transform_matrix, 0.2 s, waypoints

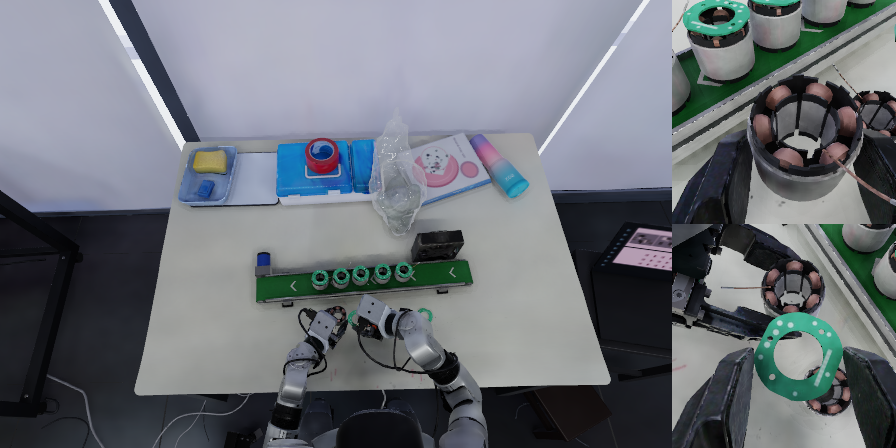R 290 10 128, 28 65 -70, 91 -41 -1, 43. L 312 63 73, 74 -52 -43, -57 -82 2, 44. Camera 51 51 1084, 46 1 -89, 0 -100 -2
right matrix: 0.288 0.914 0.284 0.290 0.640 -0.405 0.653 0.010 0.712 -0.006 -0.702 0.128; gripper: 0.043
left matrix: 0.365 -0.569 0.737 0.312 -0.234 -0.822 -0.519 0.063 0.901 0.017 -0.433 0.073; gripper: 0.044

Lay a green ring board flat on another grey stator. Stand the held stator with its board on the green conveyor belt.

right matrix: 0.292 0.913 0.283 0.299 0.639 -0.407 0.653 0.038 0.712 -0.010 -0.703 0.127; gripper: 0.032
left matrix: 0.366 -0.569 0.737 0.312 -0.236 -0.822 -0.518 0.063 0.900 0.015 -0.435 0.073; gripper: 0.033
